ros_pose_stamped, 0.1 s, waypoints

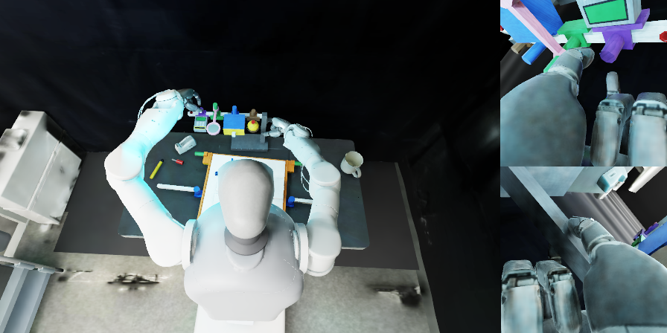R 659 -69 128, 7 70 -71, -100 10 0, 23, tips -45 -81 198, -43 -113 198, -24 -78 97, -3 -79 92, 16 -86 81. L 654 232 307, 12 -39 -91, 94 33 -2, 30, tips -45 79 194, -44 117 195, -24 80 99, -4 81 93, 14 86 82. Camera -173 -13 1281, 47 1 -88, 2 -100 1
right_pose: {position: {x: 0.6592, y: -0.0687, z: 0.1283}, orientation: {x: -0.621, y: 0.684, z: 0.256, w: 0.285}}
right_gripper: {position: 0.0231}
right_thumb: {thumb_x: -0.0450, thumb_y: -0.0808, thumb_z: 0.1977}
right_index: {index_x: -0.0431, index_y: -0.1129, index_z: 0.1984}
right_middle: {middle_x: -0.0244, middle_y: -0.0782, middle_z: 0.0973}
right_ring: {ring_x: -0.0032, ring_y: -0.0790, ring_z: 0.0918}
right_little: {little_x: 0.0158, little_y: -0.0856, little_z: 0.0814}
left_pose: {position: {x: 0.6545, y: 0.2324, z: 0.3073}, orientation: {x: 0.564, y: 0.798, z: -0.129, w: 0.166}}
left_gripper: {position: 0.0301}
left_thumb: {thumb_x: -0.0452, thumb_y: 0.0787, thumb_z: 0.1944}
left_index: {index_x: -0.0440, index_y: 0.1172, index_z: 0.1945}
left_middle: {middle_x: -0.0239, middle_y: 0.0800, middle_z: 0.0987}
left_ring: {ring_x: -0.0043, ring_y: 0.0809, ring_z: 0.0929}
left_little: {little_x: 0.0145, little_y: 0.0860, little_z: 0.0825}

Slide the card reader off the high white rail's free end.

right_pose: {position: {x: 0.6593, y: -0.0689, z: 0.1282}, orientation: {x: -0.621, y: 0.684, z: 0.258, w: 0.283}}
right_gripper: {position: 0.0121}
right_thumb: {thumb_x: -0.0451, thumb_y: -0.0807, thumb_z: 0.1978}
right_index: {index_x: -0.0432, index_y: -0.1130, index_z: 0.1984}
left_pose: {position: {x: 0.6570, y: 0.2308, z: 0.2850}, orientation: {x: 0.564, y: 0.799, z: -0.129, w: 0.165}}
left_gripper: {position: 0.0329}
left_thumb: {thumb_x: -0.0452, thumb_y: 0.0788, thumb_z: 0.1943}
left_index: {index_x: -0.0440, index_y: 0.1170, index_z: 0.1945}
